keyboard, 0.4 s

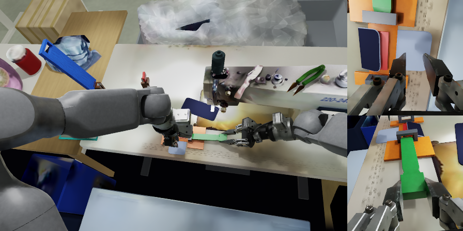R 49 850 320, -87 48 10, 13 2 99, 30. L -123 820 299, 7 100 -1, -10 0 -100, 23. Camera 870, -15 88 45, 99 16 0

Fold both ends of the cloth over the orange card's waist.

R> x30 L> a2 f15 s20
